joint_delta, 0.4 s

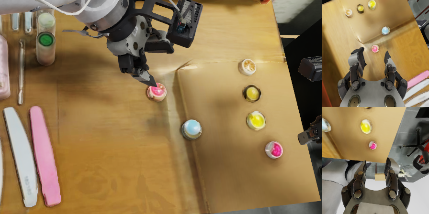R joints 4 -14 -6 -130 -3 46 81, 277 -273 119, 0 0 -100, 18 -98 0, 53. L joints -17 -69 44 -74 35 -47 20, 411 18 104, -24 -66 -71, -94 34 0, 54. Camera 137 204 704, 30 -29 -91, -8 -96 28

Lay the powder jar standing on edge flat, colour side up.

done
